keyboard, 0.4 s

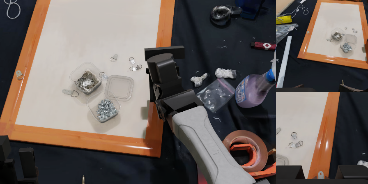R 64 814 381, -4 72 70, 100 -1 8, 16. L -227 609 114, -4 66 75, 100 1 5, 74. Camera 836, 0 91 42, 100 0 0

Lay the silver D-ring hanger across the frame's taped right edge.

R> f1 z13 L> d8 f6 w8 k1 q2 l1 x9
